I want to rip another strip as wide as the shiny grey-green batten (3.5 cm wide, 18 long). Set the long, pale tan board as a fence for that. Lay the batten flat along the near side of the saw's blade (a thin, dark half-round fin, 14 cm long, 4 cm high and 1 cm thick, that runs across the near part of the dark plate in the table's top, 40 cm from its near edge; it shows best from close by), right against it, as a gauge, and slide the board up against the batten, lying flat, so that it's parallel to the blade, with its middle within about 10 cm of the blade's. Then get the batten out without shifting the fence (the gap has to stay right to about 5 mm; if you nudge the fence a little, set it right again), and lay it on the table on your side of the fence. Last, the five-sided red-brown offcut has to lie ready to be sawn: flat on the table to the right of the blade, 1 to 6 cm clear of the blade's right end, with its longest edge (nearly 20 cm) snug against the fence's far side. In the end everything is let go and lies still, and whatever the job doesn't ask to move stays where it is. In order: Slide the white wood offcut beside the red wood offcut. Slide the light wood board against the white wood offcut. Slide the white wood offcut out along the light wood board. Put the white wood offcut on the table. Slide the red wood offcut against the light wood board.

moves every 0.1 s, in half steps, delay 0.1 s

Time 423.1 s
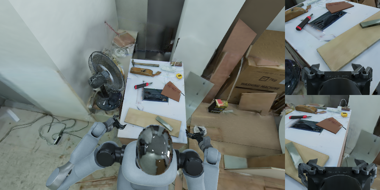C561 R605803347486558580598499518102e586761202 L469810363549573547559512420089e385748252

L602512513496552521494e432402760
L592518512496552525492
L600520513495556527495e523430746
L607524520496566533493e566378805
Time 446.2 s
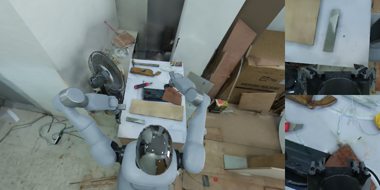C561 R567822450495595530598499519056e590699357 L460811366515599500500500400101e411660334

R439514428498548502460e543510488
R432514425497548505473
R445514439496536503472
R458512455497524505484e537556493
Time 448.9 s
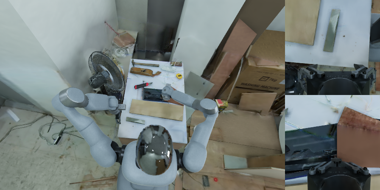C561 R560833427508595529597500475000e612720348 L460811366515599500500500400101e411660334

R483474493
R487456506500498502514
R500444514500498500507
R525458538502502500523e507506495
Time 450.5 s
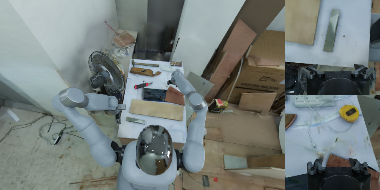C561 R581824460509595530596500471074e595718356 L460811366515599500500500400101e411660334

R494500501
R496502499
R496498501e506506497
R494494503e508506497
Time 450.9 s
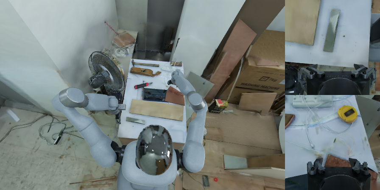C561 R582825460509595529596499471074e594718356 L460811366515599500500500400101e411660334

R498496502e510508496
R498504498
R501506496
R502496502e510508496
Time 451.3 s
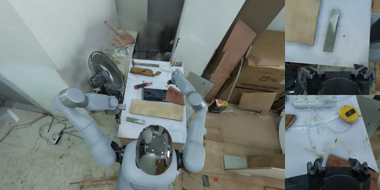C561 R581824460509595529596500471074e594718356 L460811366515599500500500400101e411660334

R499494504e511508496
R498504498
R501506496
R502498502e510508496
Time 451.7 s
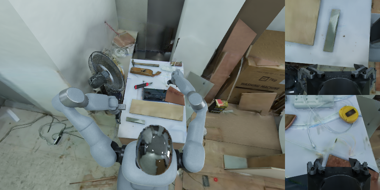C561 R581824460509595529596500472074e594718356 L460811366515599500500500400101e411660334

R499494504e510508496
Re510508496
R500504498
R501506496
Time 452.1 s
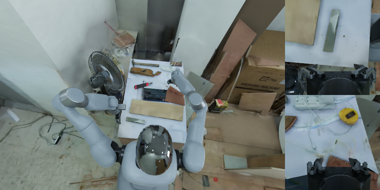C561 R581824461509595530596500472074e594718356 L460811366515599500500500400101e411660334

R504498501e510508496
R499494504e510508496
R498502498
R501506496
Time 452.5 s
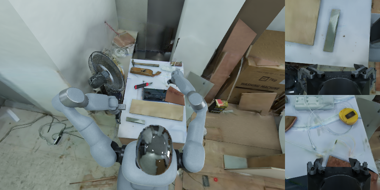C561 R581824461509595530596500472074e594718356 L460811366515599500500500400101e411660334

Re510508496
R497494505e510508496
R498496502e510510496
R500504498e510508496
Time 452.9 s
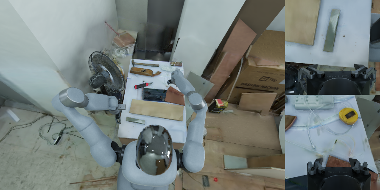C561 R581823461509595530596499472074e594718356 L460811366515599500500500400101e411660334

R503506495
R502504498
Re508508497
R499496504e510508496
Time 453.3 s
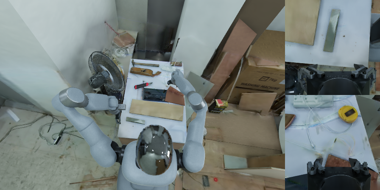C561 R582824460509595529596499472074e594718356 L460811366515599500500500400101e411660334

R498496502e510508496
hold
R504504497
Re510508496
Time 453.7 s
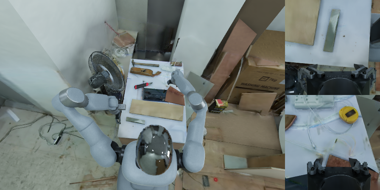C561 R581824460509595530596500471074e594718356 L460811366515599500500500400101e411660334

R499494504e510508496
Re511510496
R497506496
R499506496
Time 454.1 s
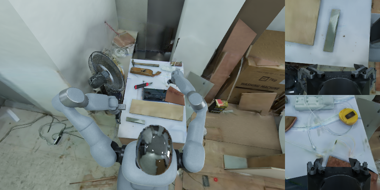C561 R581823461509595530596500472074e594718356 L460811366515599500500500400101e411660334

R502498502e510508496
R501494504e513510496
Re511508496
R501506496
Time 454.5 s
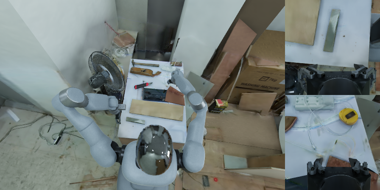C561 R581823461509595530596500472074e594718356 L460811366515599500500500400101e411660334

hold
R501496504e510508496
R499494504e511510496
hold
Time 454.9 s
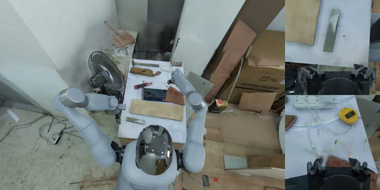C561 R581823461510595530596499472074e594718356 L460811366515599500500500400101e411660334

R501506496
Re508508497
R497494505e510508496
R501496504e510508496
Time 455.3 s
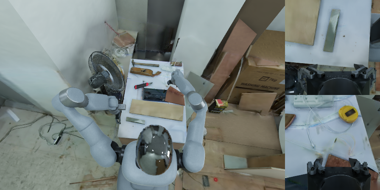C561 R581824460509595530596500472074e594718356 L460811366515599500500500400101e411660334

Re510508496
hold
R504504497
Re510508496
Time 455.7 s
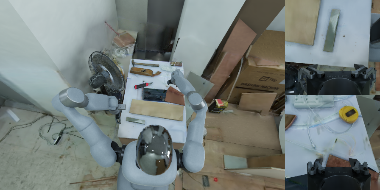C561 R581824460509595530596500471074e594718356 L460811366515599500500500400101e411660334

R496496503e511510496
Re511510496
Re511510496
Re511510496
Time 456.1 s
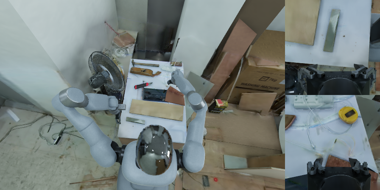C561 R581824461509595530596499472074e594718356 L460811366515599500500500400101e411660334

Re513512496
Re513512496
R496502499500484500500
R494504499500470500500
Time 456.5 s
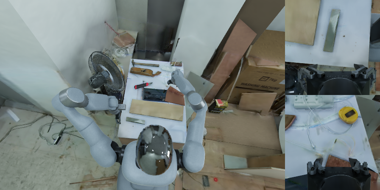C561 R580824461507595530596501474074e592716357 L460811366515599500500500400101e411660334

R507504495497460494500
R511506496497454492500
R520524497496468490500
R522542498497488492500
